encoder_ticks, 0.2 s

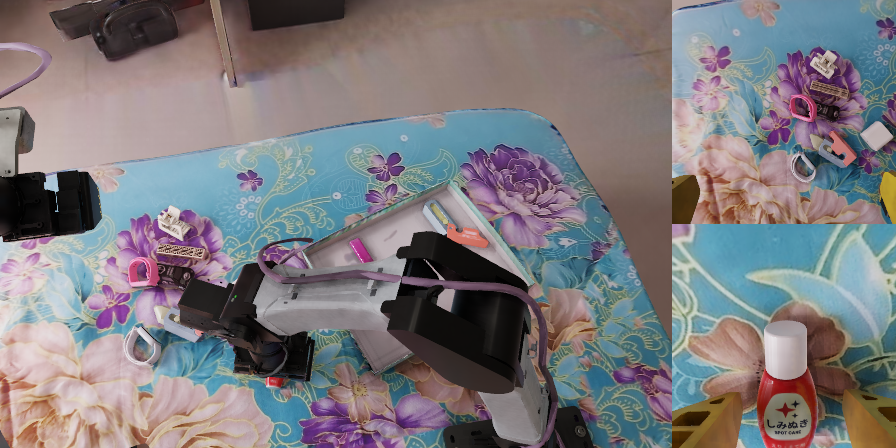R joints 64 115 76 -52 0 79, 157 69 16, -1 -1 -100, -26 -97 1, 52. L joints 12 78 99 -84 5 11, 276 295 313, 48 2 -88, 1 -100 -2, 94. Camera -81 19 808, 51 -8 -86, -15 -99 0
2771,3352,2914,1454,2045,2941,52,2189,2930,3179,1095,2104,2171,94

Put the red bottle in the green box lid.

2771,3351,2915,1452,2045,2946,46,2189,2930,3179,1095,2104,2171,94
